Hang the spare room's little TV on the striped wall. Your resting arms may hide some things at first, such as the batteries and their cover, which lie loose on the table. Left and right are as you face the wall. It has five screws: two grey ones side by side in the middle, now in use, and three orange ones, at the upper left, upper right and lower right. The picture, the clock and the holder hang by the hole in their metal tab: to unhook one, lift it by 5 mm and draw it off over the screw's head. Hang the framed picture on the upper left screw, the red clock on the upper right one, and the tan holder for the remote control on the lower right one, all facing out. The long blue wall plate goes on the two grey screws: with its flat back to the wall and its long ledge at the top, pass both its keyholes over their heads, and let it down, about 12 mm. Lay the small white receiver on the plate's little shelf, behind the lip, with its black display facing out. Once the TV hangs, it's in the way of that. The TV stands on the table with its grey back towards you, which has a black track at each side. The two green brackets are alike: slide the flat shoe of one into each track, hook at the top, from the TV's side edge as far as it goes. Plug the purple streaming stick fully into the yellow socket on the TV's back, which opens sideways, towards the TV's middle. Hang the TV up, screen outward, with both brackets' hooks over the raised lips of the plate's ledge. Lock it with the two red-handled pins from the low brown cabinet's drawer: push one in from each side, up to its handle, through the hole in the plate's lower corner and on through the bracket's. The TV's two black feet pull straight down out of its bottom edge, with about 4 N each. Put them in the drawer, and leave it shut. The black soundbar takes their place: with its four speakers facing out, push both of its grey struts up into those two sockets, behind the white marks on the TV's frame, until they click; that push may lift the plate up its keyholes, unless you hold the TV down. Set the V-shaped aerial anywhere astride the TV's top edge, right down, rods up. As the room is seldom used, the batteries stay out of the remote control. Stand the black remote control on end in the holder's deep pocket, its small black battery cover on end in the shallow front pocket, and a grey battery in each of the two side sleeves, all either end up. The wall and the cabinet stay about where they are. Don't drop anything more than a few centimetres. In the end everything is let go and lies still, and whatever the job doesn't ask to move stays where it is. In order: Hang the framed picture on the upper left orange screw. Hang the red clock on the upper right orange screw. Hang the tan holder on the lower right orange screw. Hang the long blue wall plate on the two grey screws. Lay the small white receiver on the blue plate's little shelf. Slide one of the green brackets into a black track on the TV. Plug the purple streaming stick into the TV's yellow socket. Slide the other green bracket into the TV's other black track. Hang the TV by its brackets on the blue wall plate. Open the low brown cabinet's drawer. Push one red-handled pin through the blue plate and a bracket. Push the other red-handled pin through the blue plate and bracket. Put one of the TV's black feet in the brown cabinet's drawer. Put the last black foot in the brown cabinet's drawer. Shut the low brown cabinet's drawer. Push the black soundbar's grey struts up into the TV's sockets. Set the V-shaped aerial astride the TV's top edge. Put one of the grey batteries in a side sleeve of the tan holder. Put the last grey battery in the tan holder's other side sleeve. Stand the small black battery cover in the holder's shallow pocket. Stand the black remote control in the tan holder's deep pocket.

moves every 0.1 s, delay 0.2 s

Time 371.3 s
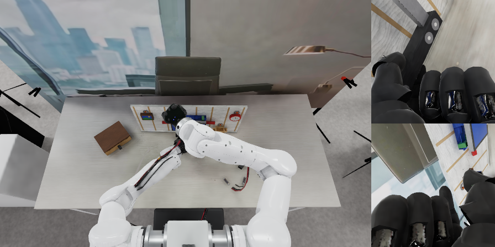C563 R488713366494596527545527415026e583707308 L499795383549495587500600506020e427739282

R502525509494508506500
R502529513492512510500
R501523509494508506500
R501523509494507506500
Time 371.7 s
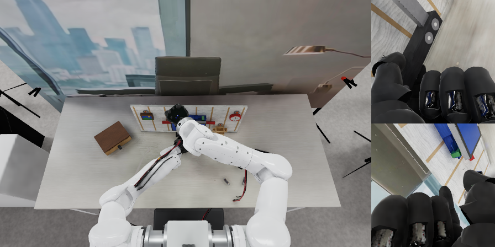C563 R489726372484597517526521406026e581714305 L499795383549495587500600506020e427739282

R502526512493510509500e491520492
R503524509494508506500e492517492
R500520506495506506500
R500517507495507506500
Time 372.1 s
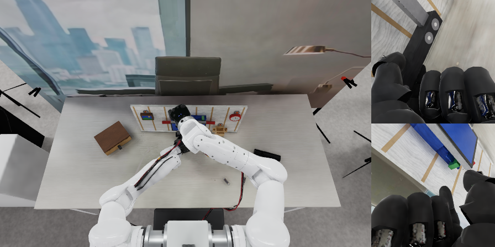C563 R490735375477597512514515402026e579720303 L499795383549495587500600506020e427739282

R502518507495507505500
R501514506496505504500
R501510504497503503500
R500507503498503502500
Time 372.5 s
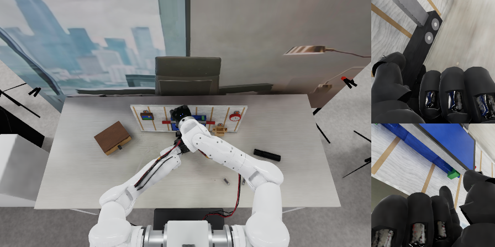C563 R490741378471595509504510401026e576723301 L499795383549495587500600506020e427739282

R500507503498503502500
R500508504498503502500
R501508504498503503500
R501507503498503503500
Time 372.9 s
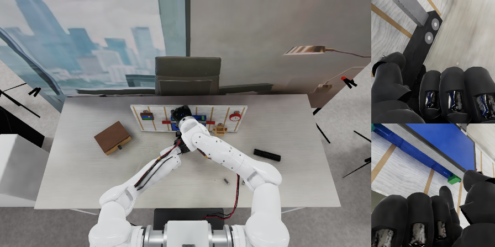C563 R490743379469595507500508400026e575724300 L499795383549495587500600506020e427739282

R501506503499502502500
R500504502
R500502501
hold
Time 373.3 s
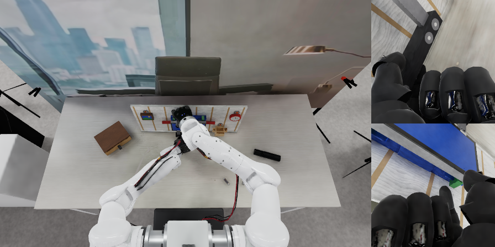C563 R490745380466594507498507400026e575726300 L499795383549495587500600506020e427739282

hold
R501506501
R501511501
R501513500
R500510499
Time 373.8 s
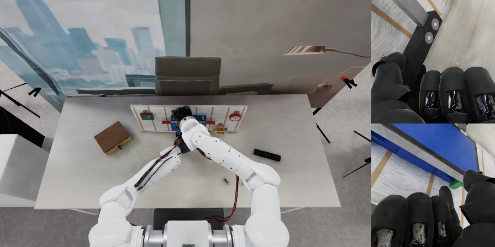C563 R490747380466594507497507400026e575726299 L499795383549495587500600506020e427739282

R500508500
R500508500
R500509500
R500509499
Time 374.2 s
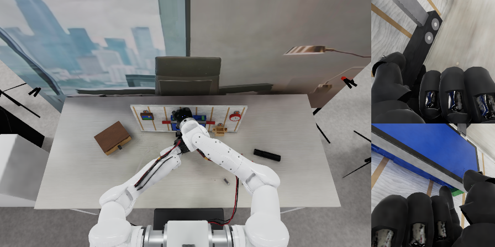C563 R490750381466594507497507400026e575727298 L499795383549495587500600506020e427739282

R500508499
R500505500
R500503500
hold
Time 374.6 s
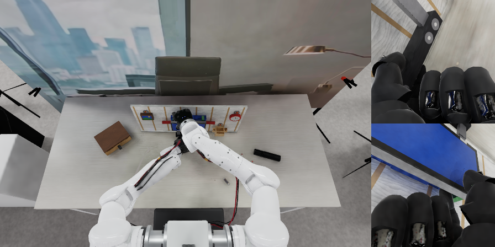C563 R490753381466594507497506400026e575728298 L499795383549495587500600506020e427739282

hold
R499501499500500500475
R500501499500500500475
R500500500500500500491
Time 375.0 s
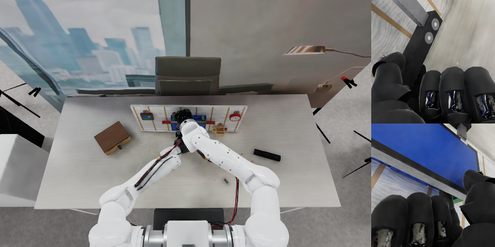C563 R490753381466594507497506400019e575728298 L499795383549495587500600506020e427739282

R500500500500500500491
R500500500500500500491
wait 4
R500501500
R500502500
R500502500
R500502500
R500502500
R500502500
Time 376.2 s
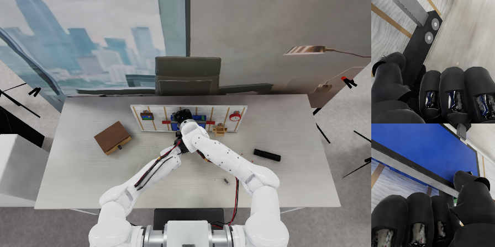C563 R490753381466594507497507400012e574728298 L499795383549495587500600506020e427739282

R500502500
R500502500
R500502500
R501502500
R501502500 L501500500499500500490
R500502500 L501499499498500500490
R500502500 L501497500
R501502500 L500496501
R501502500 L499495501
R501502500 L499493500
